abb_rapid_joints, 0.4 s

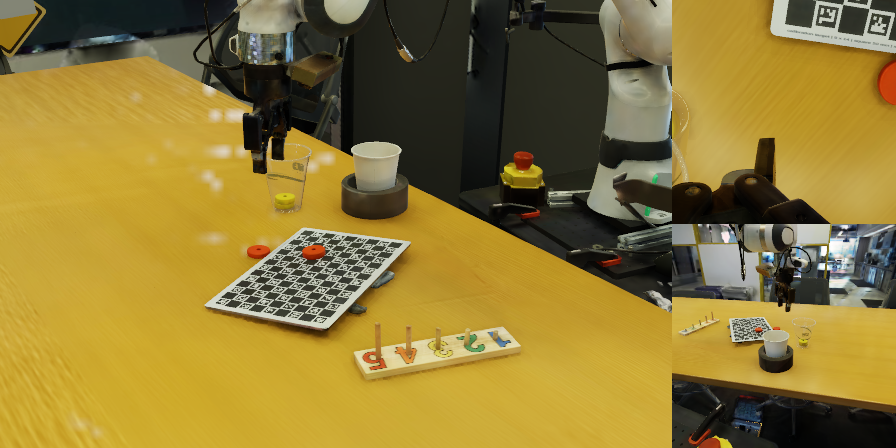R joints -14 27 7 -100 -3 129 33, 660 -92 132, 2 3 -100, 65 76 3, 68. Camera 1057 1198 614, -34 -85 -40, -93 37 0
MoveAbsJ [-14.4,26.9,6.7,-100.3,-2.8,128.7,33.1], vmax, fine, tool0;
g_MoveTo 67.6;

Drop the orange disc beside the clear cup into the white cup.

MoveAbsJ [-8.7,35.6,5.6,-92.3,-4.9,128.2,44.3], vmax, fine, tool0;
g_MoveTo 68.1;
